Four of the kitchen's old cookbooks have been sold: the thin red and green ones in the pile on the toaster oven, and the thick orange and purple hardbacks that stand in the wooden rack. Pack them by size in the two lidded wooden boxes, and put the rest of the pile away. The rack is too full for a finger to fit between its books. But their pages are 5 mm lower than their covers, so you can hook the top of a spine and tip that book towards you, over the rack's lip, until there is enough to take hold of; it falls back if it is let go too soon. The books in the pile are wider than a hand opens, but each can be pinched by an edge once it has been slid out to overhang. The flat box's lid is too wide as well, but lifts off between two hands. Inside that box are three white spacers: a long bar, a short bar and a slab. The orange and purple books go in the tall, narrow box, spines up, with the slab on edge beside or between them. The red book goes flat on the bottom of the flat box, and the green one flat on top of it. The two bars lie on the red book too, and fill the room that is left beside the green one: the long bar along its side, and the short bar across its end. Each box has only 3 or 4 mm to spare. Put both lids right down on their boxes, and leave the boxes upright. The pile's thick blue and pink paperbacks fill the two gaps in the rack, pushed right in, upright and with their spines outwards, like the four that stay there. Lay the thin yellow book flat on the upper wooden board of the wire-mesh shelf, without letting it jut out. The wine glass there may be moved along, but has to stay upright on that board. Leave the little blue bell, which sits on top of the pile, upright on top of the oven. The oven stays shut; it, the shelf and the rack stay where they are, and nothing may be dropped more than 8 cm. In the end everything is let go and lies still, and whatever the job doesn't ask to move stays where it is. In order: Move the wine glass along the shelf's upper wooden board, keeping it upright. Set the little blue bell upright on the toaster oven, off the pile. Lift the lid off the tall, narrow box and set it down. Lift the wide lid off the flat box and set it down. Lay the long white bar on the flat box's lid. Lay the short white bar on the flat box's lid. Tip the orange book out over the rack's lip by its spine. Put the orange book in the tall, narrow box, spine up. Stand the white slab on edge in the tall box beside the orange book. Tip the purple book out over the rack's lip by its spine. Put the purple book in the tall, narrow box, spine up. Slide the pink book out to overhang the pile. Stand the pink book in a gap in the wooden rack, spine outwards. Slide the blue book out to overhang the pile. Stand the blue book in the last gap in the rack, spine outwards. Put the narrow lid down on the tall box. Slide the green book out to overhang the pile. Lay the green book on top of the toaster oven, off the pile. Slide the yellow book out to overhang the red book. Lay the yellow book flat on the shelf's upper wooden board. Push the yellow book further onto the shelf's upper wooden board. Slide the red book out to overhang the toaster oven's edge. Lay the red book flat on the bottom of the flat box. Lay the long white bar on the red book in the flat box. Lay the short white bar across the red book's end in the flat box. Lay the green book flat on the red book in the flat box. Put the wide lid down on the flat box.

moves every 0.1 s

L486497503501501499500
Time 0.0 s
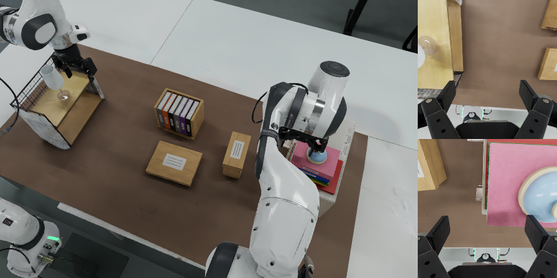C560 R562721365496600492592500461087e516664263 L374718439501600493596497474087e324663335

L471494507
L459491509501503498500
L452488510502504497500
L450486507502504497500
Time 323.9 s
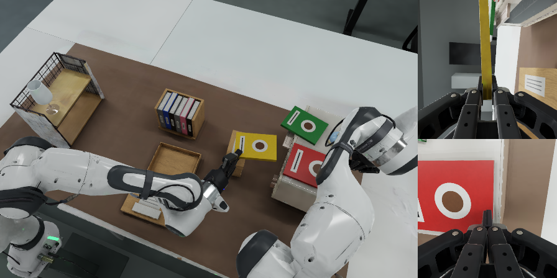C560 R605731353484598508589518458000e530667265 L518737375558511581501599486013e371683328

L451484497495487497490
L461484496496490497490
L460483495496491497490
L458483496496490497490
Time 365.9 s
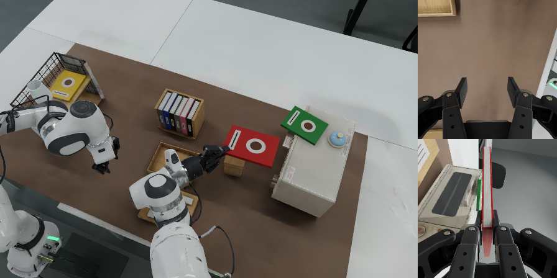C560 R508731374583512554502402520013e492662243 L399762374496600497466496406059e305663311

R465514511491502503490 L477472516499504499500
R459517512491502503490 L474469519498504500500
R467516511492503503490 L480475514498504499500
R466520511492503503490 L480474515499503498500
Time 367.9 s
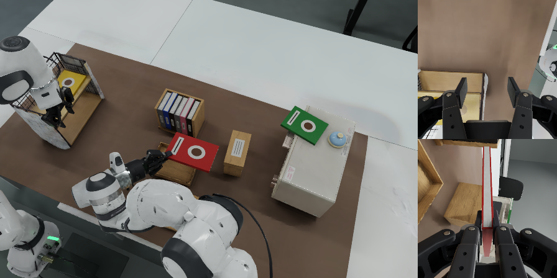C560 R456754380579525557514404522013e489678289 L366725401498600500472500404059e295666304

R469533511499504502490 L496492502500503498500
R467533511499504503490 L500498499500503498500
R473530509499504502490 L501500498500504498500
R476529508499505501490 L501500498500504498500
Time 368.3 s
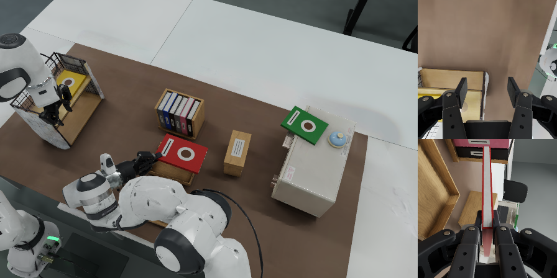C560 R446760382577527557518404521013e483684294 L365724401499600501472500404059e295666304

R480527508499505501490 L501500498500504498500
R483525508499505500490 L501500498500503498500
R486523507499504500490 L501500498
R490522506499504500490 L502500498
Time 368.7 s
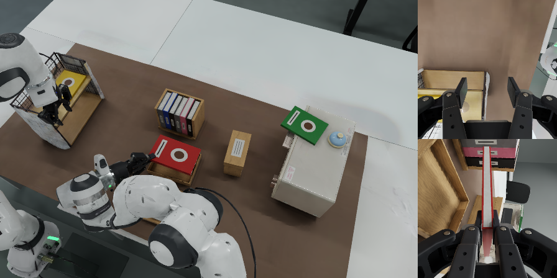C560 R439764383577528558520404519013e479689297 L365723401499600501470501405059e295666304

R493520506498504499490 L502501497
R495518505498505499490 L503502497
R496517505498505499490 L503502497
R496518505498504499490 L503502498
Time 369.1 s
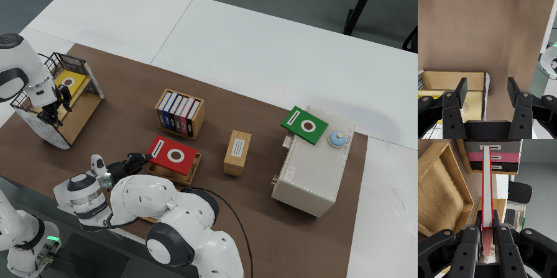C560 R436766383577529557521404519013e477692299 L365723401500600501469501405059e294667304

R497518504498504499490 L502501500
R499517504498504498490 L502501500
R502516504498504498490
R504514503498504498490
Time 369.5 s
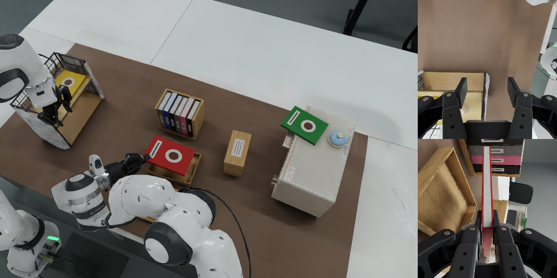C560 R434767384576529557522404519013e475693299 L365724401500600501469501405059e294667304

R505514503498504498490
R506513503498504497490
R506513503498504497490
R505513503498503498490
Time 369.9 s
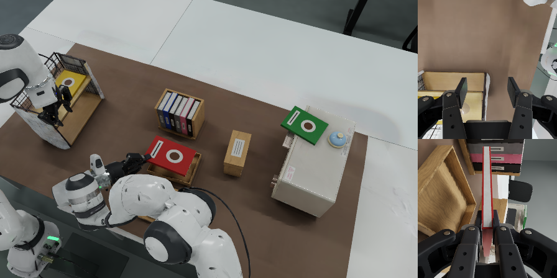C560 R435767384578528556521404519013e475694300 L365724401500600501469501405059e294667304

R502511502498502499490
R501507501
hold
R499497499
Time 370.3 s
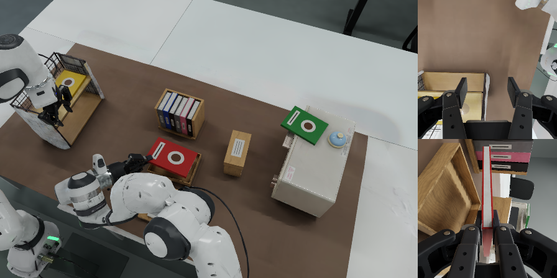C560 R435771385579529554521404520013e474698302 L365724401500600501469501405059e294667304

R499495499
R499495498
R500496499
R501497499
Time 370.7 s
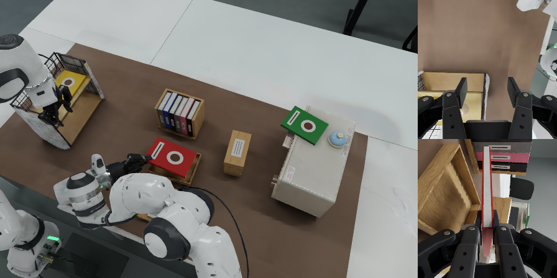C560 R435771385579529554521404519013e474698302 L365724401500600501470501405059e294667304

R502497499
R502497500
R502497500
R502497500
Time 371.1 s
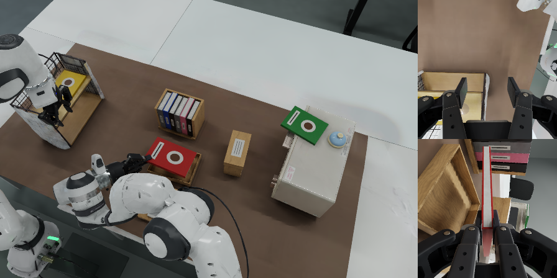C560 R435771385579529554521404520013e474698302 L365724401500600501470501405059e294667304

R502498499
R502499499
R502501499
R502502499
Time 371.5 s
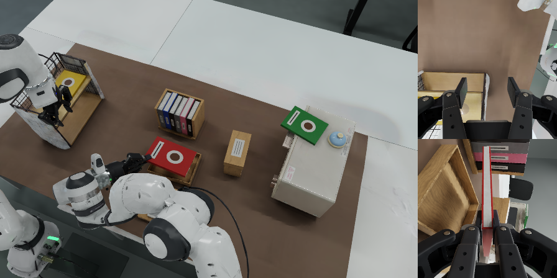C560 R435770385579528554521404520013e474697302 L365724401500600501470501405059e294667304

R502502499
R502501500
R502501500
hold
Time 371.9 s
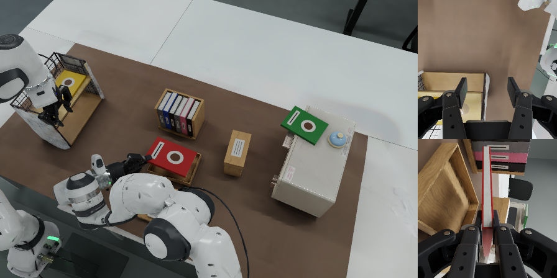C560 R435770384579528554520404520013e474697302 L365724401500600501470501405059e294667304

hold
hold
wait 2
R499508500
R498514499
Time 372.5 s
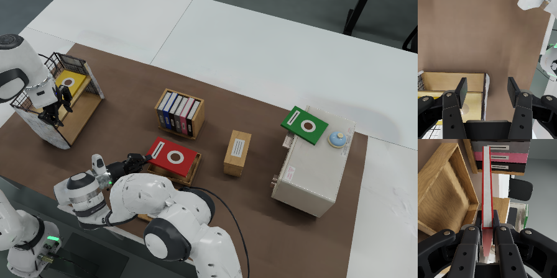C560 R435770385579528555520404520013e475697302 L365724401500600501470501405059e294667304

R499518499
R499520499
R498520499
R496517498
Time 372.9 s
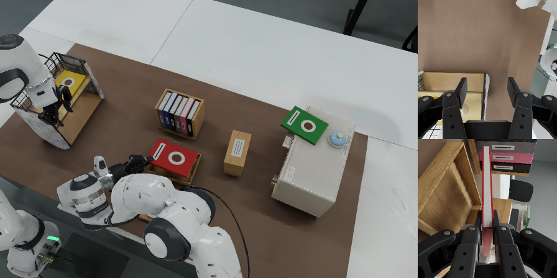C560 R436773385578528555520404521013e475697302 L365724401500600501470501405059e294667304

R495517498
R495517498
R494519499
R494520499
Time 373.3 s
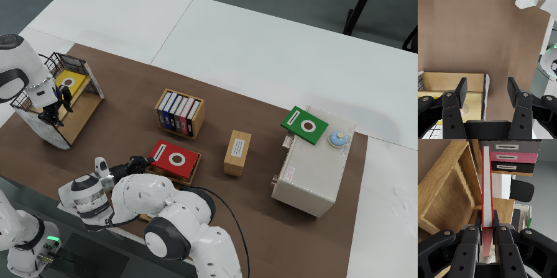C560 R436775384578529555520404521013e475698302 L365724401500600501470501405059e294667304

R494518499
R494515499
R493512499
R493510500
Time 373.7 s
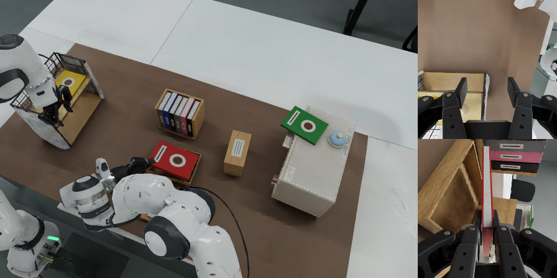C560 R437777384578529555520404521013e474699303 L365724401500600501470501405059e294667304

R493509500
R493509500
R493508500
R494506501
